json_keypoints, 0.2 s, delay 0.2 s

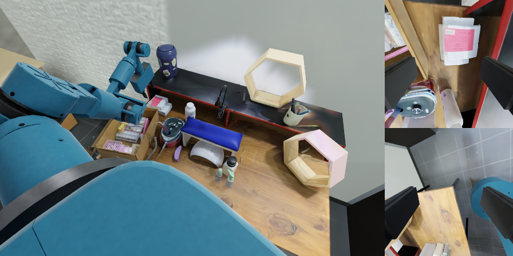R 384 -414 254, 27 1 -96, -96 -3 -27, 72. L 503 801 202, 22 7 -97, 93 29 23, 71. Base. Head 43 50. Camera 48 42 886, 48 43 -77, 68 -73 1
{"right": {"points": [352.2, -414.5, 369.8, 428.6, -412.2, 266.5, 340.0, -414.9, 241.9]}, "left": {"points": [477.7, 793.4, 318.6, 545.9, 814.7, 211.9, 461.1, 788.0, 191.4]}, "base": [0.0, 0.0, 0.000], "head": [0.749, 0.878]}

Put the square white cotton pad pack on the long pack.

{"right": {"points": [352.1, -414.4, 369.9, 428.4, -412.2, 266.5, 339.8, -414.8, 242.0]}, "left": {"points": [474.3, 791.7, 326.4, 542.8, 813.0, 219.8, 457.2, 786.1, 199.2]}, "head": [0.747, 0.878]}
